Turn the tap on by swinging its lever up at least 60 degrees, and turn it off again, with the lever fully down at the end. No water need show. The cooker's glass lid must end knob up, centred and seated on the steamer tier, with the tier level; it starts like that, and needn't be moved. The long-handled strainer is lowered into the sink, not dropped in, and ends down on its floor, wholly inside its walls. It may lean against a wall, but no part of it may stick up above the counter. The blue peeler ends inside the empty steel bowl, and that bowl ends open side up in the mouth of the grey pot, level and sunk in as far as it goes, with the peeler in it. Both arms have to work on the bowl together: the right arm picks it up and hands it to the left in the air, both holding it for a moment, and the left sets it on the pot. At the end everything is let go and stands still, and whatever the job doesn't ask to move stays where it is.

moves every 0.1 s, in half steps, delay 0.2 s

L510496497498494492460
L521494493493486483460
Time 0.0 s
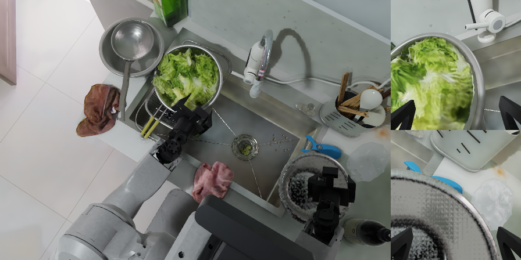C576 R614777281538561569591460486089e547770148 L506776341544536582576533445089e418764208

L535488489490480474460
L546482488491478468472
L542480490491476468488
L542482490488476468500
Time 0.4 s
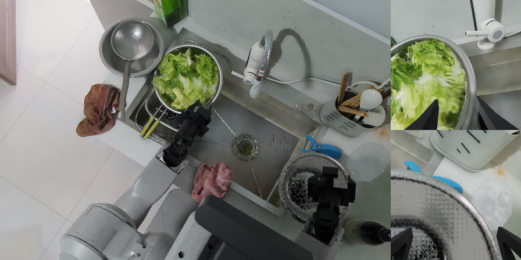C576 R614777281538561569591460486089e547770148 L510774339540534585584523451035e427766204

L544482489488476468500
L545480490491476468500e571502480
L544482493490476467500e556502493
Re500500500 L525490499495488480500e513506511
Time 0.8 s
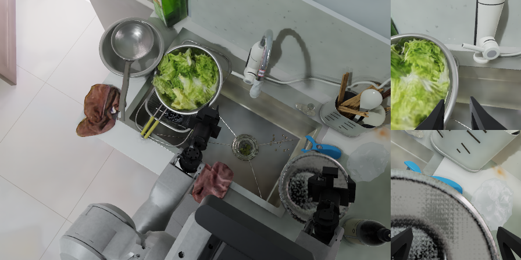C576 R614777281538561569591460486089e547770148 L518771337531532589594501467027e445767196

Re500500500 L501500506499494494500e486506520
Re500500500 L503504501e468508525
L514498501497492490500
Re500500500 L517496502496492489500e506506515
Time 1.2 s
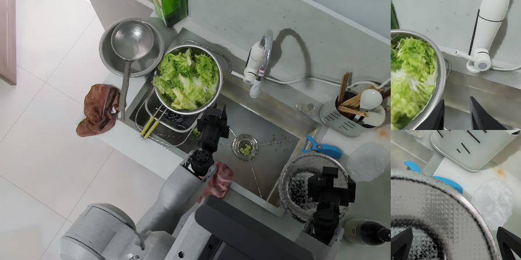C576 R614777281538561569591460486089e547770148 L523768336527531591596488475027e449768197

Re500500500 L515498498497496490500e488508523
L518500511497492486500
Re500500500 L503502517498488492500e502510524
Re500500500 L513500506496496493500e489508529
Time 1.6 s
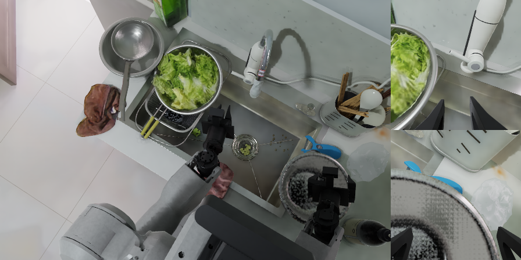C576 R614777281538561569591460486089e547770148 L525768336526531591596482479027e447769200

L524496509497494486500
Re500500500 L503500517499490489500e504508523
L525506523495486480500e536510523
Re500500500 L522506518497492486500e512510530
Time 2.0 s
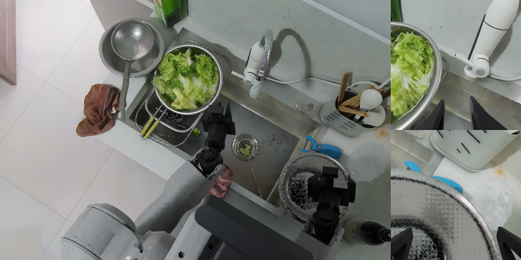C576 R614777281538561569591460486089e547770148 L526768339521532593596476487027e447770205

Re500500500 L502506515497494495500e491508533
L516502521497492486500
Re500500500 L508504523498490488500e516508523
L520510535494484481500
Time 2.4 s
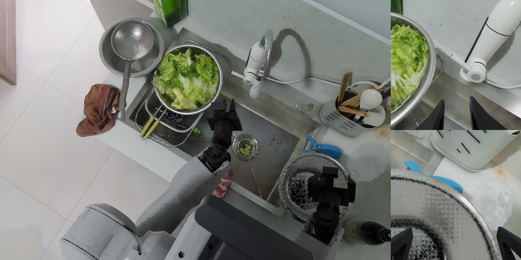C576 R614777281538561569591460486089e547770148 L529769341518532593594467493027e450772210

Re500500500 L522504522497492486500e526506525
L517510534496488484500
Re500500500 L515506519498494488500e516506523
L506508515496494493500
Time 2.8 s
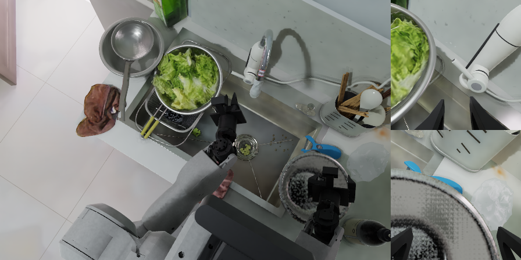C576 R614777281538561569591460486089e547770148 L532771347513533593591458502027e455773214

Re500500500 L506502503e494504517
L510506517497494490500
L514508529497490486500
Re500500500 L510506522497492490500e527502515
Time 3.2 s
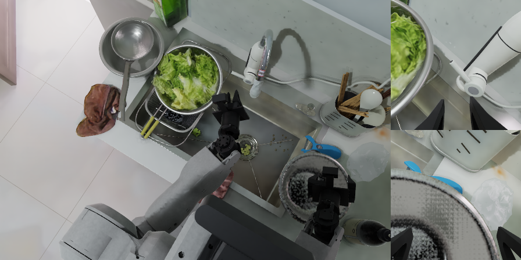C576 R614777281538561569591460486089e547770148 L533772349511534593588453506027e457774218

L515504514498494488500
L513506515498492488500
L506508515496494493500
Re500500500 L510500506e502502512
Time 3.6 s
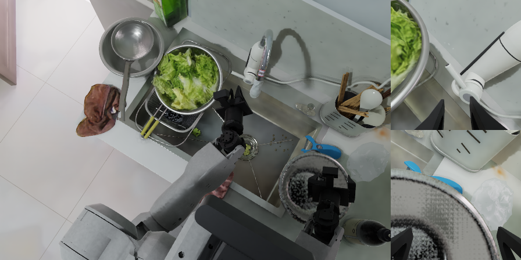C576 R614777281538561569591460486089e547770148 L535773353509535593584447512027e461775221

L508500507499498494500
L507504512498496492500
L504504516498494492500
Re500500500 L508504509499496494500e509500508
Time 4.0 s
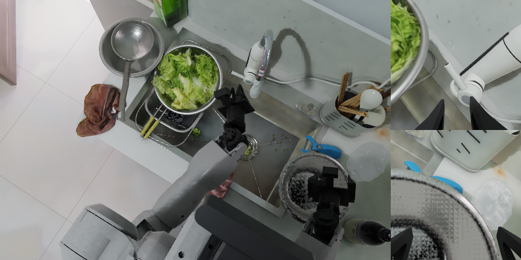C576 R614777281538561569591460486089e547770148 L536773355508536593582445515027e463775222

L510504506499496494500
L509506511498496492500
L506506510496496493500
L506502506
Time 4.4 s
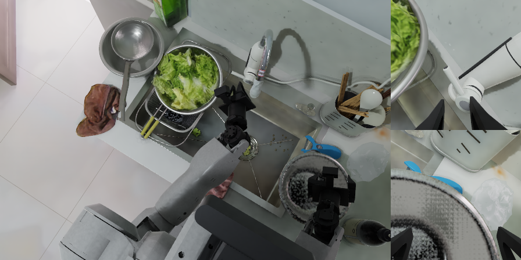C576 R614777281538561569591460486089e547770148 L537774357506536593579442518027e465775224

L505502501
L504504500
L503504501
hold
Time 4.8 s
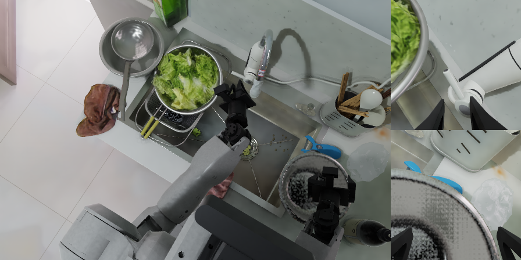C576 R614777281538561569591460486089e547770148 L537774358505537593578441519027e466775225

hold
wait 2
L498510524
L496520546
L495524560
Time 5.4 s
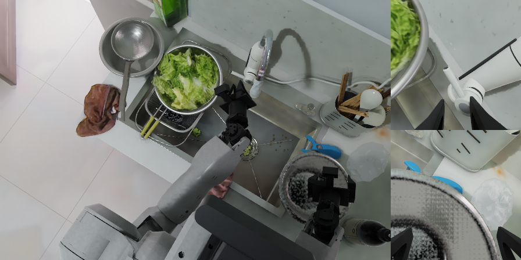C576 R614777281538561569591460486089e547770148 L537775358505538592578440520027e467775226

L498520561
L504504544502502508500
L508488523503506517500
L523470503503510526500
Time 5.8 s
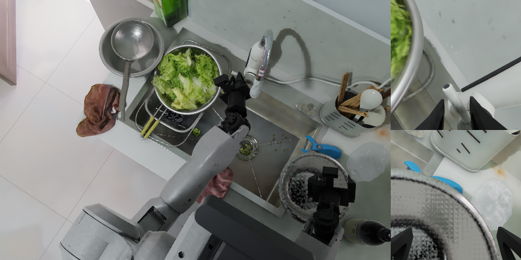C576 R614777281538561569591460486089e547770148 L537780369505538592578440520027e469775232

L534460495504514532500
L542458490505518534500e519498512
L545464490506518531500e527496503
L532478491504510519500
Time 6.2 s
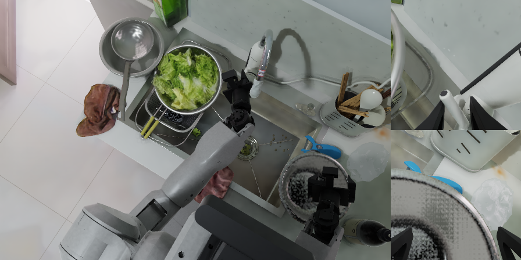C576 R614777281538561569591460486089e547770148 L540777369503539592589457515027e469775238

L532486491502508515500
L527490494503508517500e521496497
L527492494503510517500e525496491
L525496491501508513500
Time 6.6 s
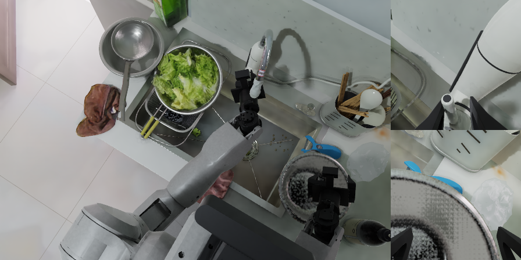C576 R614777281538561569591460486089e547770148 L546773367504537593595471508027e472775238

L517498493501504509500
L516500496501504509500
L516500496501506509500e516498491
L519502494500508512500e517496490
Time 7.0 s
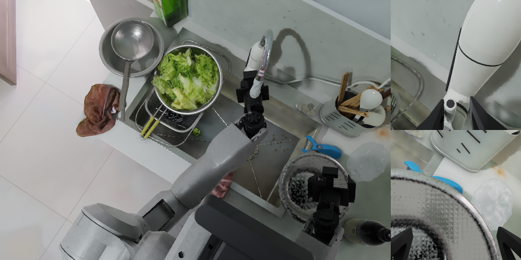C576 R614777281538561569591460486089e547770148 L549772366503536593598479505027e475774237

L524504489499508510500
L517504490500506507500
L510502497
L504502500
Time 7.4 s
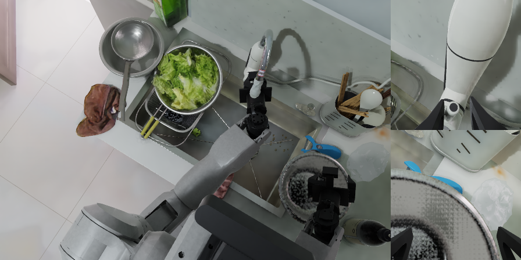C576 R614777281538561569591460486089e547770148 L551772366504536593599486501027e477774237

L503502498
L503500498
L503500498
hold
hold
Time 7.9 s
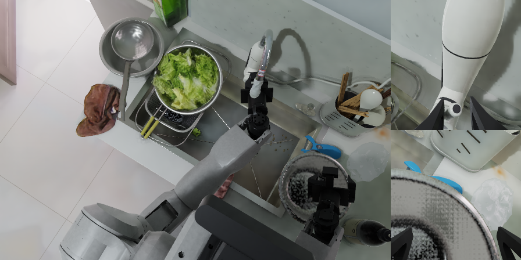C576 R614777281538561569591460486089e547770148 L552772365504537593599487501027e477774237

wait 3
L489498504500496488500
Re500500500 L489498504500496488500e490502503
L477498508500492484500
L463500512498488476500
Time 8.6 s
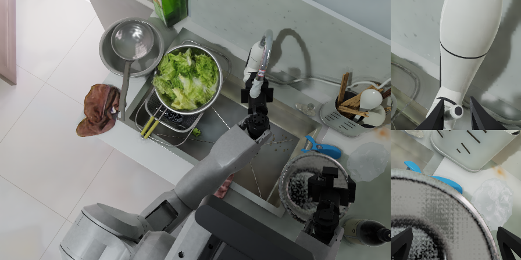C576 R614777281538561569591460486089e547770148 L553772366506537593599484500027e477774237

Re500500500 L466500513498490480500e492502493
L459508509497488479500
L458518510498484471500
L444526516498480464500
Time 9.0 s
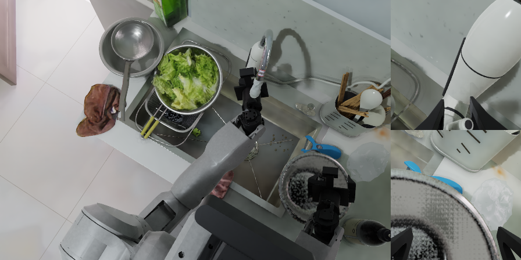C576 R614777281538561569591460486089e547770148 L548770368507536593595470505027e476774236

L450536513496482468500
L465542504494486473500
L471540502495488480500e478504499
L478540499495492487500e468506509
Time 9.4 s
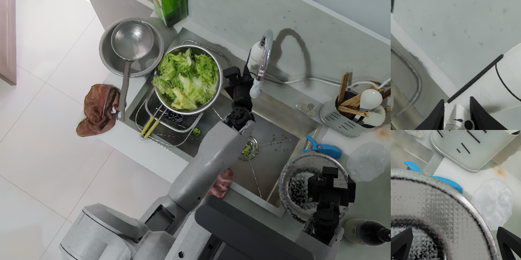C576 R614777281538561569591460486089e547770148 L541773372506534594585448513027e476774233

L479534500496496498500
L475528505497494499500
L483526503498496497500
L484526500498496497500e475504509
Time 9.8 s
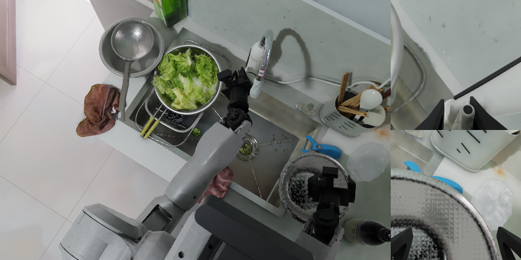C576 R614777281538561569591460486089e547770148 L539778372507535593579441517027e473775233

L483528498496494498500e470504512
L479530500496496500500
L482526501494496501500
L486520499497496502500
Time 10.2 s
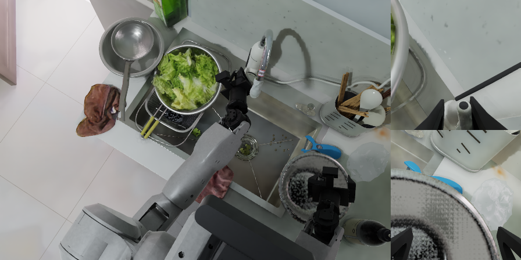C576 R614777281538561569591460486089e547770148 L539780372507534594577438517027e471775234

L489516497
L489514497
L489514497
L490514499
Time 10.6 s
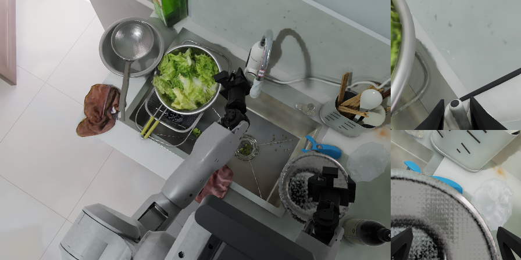C576 R614777281538561569591460486089e547770148 L538781373506534594577438517027e470775234

L492512498
L492510498
L495506499
L497504499
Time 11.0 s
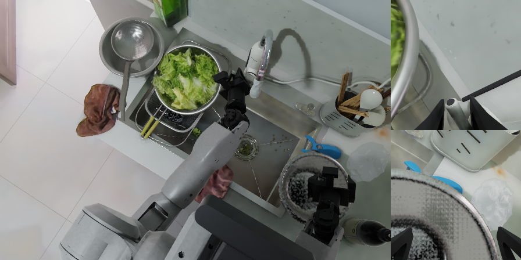C576 R614777281538561569591460486089e547770148 L537782372505535594577439519027e470775234

hold
L493502476498500501507
L490502455498500501507
L490496441498500501511
L500500500500500500507
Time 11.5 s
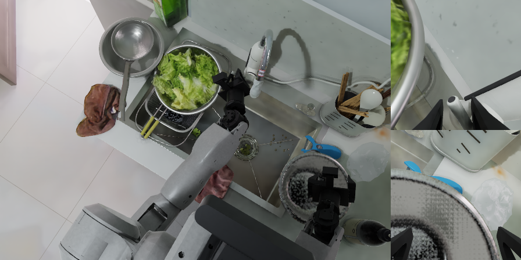C576 R614777281538561569591460486089e547770148 L536782370505535593577439519031e469775233

L500500500
L503496505
L501502511
L502496515
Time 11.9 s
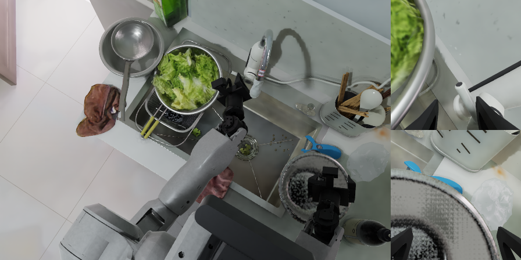C576 R614777281538561569591460486089e547770148 L536782367505535593577439519040e468775230

L502498512
L501498509
L501494506
L501494506
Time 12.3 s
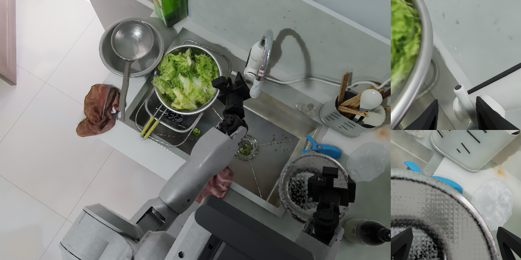C576 R614777281538561569591460486089e547770148 L536782368505535593577439519040e468775231

L499482487
L499472466
L496456445
L500444436
L481438446501512506500
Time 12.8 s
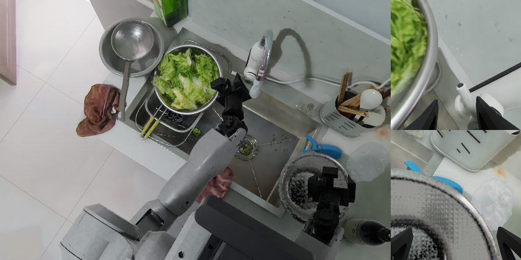C576 R614777281538561569591460486089e547770148 L534780365504537593577440521040e466775228

L464438456499522514500
L445448469499526522500e436498477
L436458481498528524500e438496480
L443462482497530523500
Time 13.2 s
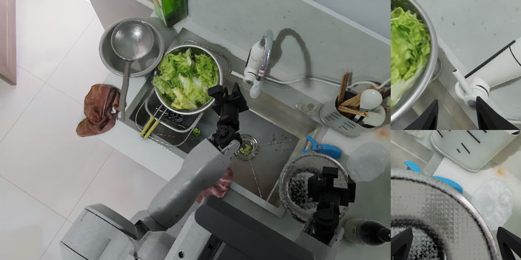C576 R614777281538561569591460486089e547770148 L530771354510540591584447514040e458775222

L452458477499532522500
L445456481499532522500e439492494
L442458483500532523500e446492494
L445464481495528519500
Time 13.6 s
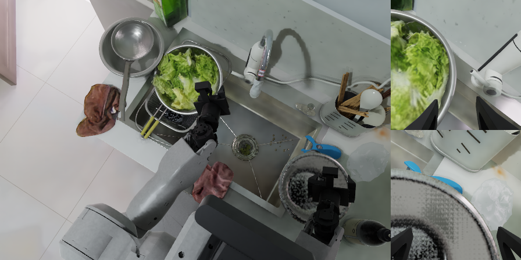C576 R614777281538561569591460486089e547770148 L517766350521547586593463497040e445774221

L450468480494526517500
L434470497495518515514
L438474496493514511514
L441482497491508508508e435484523
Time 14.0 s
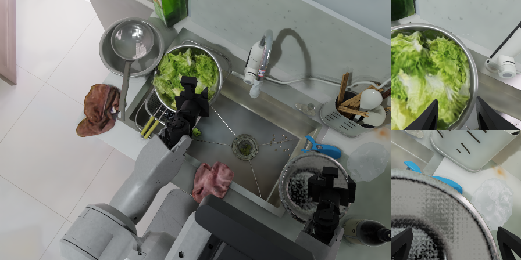C576 R614777281538561569591460486089e547770148 L504761348527555579596477483043e433772221

L438486501492504507500e432482525
L437490506492504507500
L432492509491500508500
L443496505489498501500e434474526
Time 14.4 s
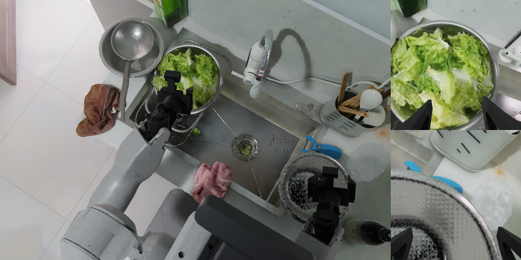C576 R614777281538561569591460486089e547770148 L487759349525563573597484480053e420768226

L442496508489498501500e422468529
L430496515491494505500
L440498511490496503500
L440502509489496501500e433462520
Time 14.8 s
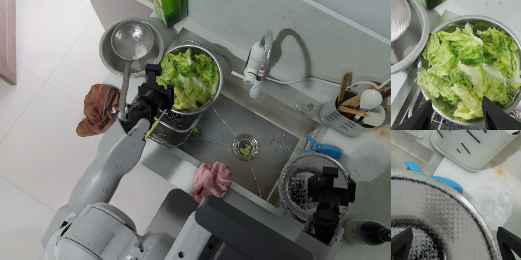C576 R614777281538561569591460486089e547770148 L475759351522570568598484485053e409764229

L439502507488496502500e427456521
L431498512490494506500
L438500512490496503500
L470502503493498500500e443458514
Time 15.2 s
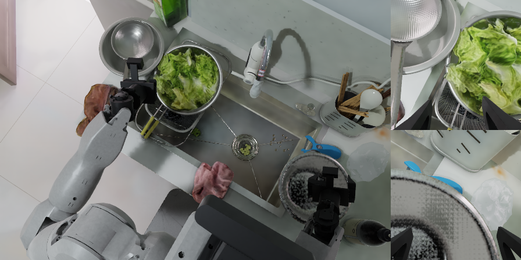C576 R614777281538561569591460486089e547770148 L461760353517576563599486491053e398757233

L471504502494498501500e426440519
L466500505495498503500
L463498507495498503500
L479500503
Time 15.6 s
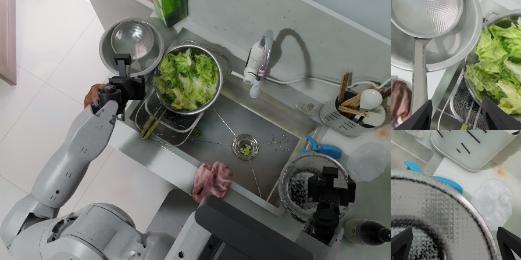C576 R614777281538561569591460486089e547770148 L452761354514580558599486495053e387749236

L487500501497500499500e453450515
L488502500496500498500e448440518
L485500502497500502500
L488498502
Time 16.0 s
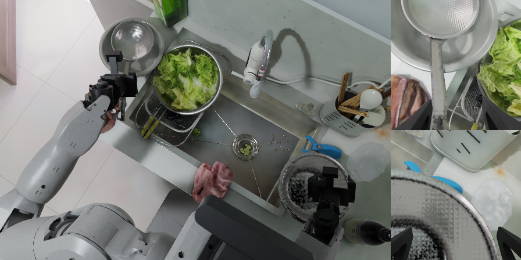C576 R614777281538561569591460486089e547770148 L446762355512582556599487497053e379741238

L497500499498500497500e463450516
L496498500e455434521
L489500501497500502500e456432523
L496502500
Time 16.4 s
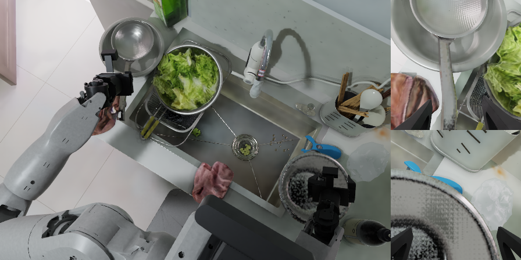C576 R614777281538561569591460486089e547770148 L443762356511583555599487499053e372733241

L505502497
L506498499e494490501
L508498498e494490501
L508498498
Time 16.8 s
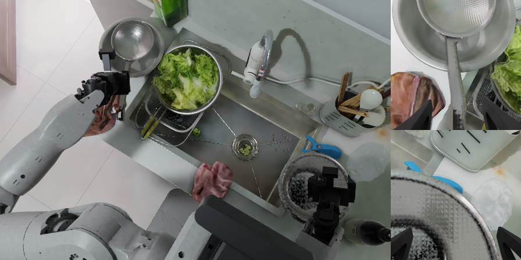C576 R614777281538561569591460486089e547770148 L440762356509584553599490499053e367725244

L511498499
L511496499
L507498500
L504500500
